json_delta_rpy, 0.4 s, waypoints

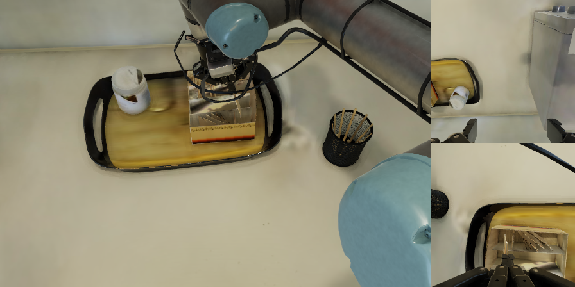R 568 -9 164, 3 -21 -98, -12 97 -21, 1. L 372 464 424, 48 0 -88, 0 100 0, 88. Camera 0 0 855, 53 3 -85, 1 -100 -2

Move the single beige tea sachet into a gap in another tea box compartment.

{"right": {"position": {"x": -1.4, "y": -13.0, "z": -26.2}, "rotation": {"roll": -0.1, "pitch": 0.1, "yaw": -0.1}, "grip": 0.00}}
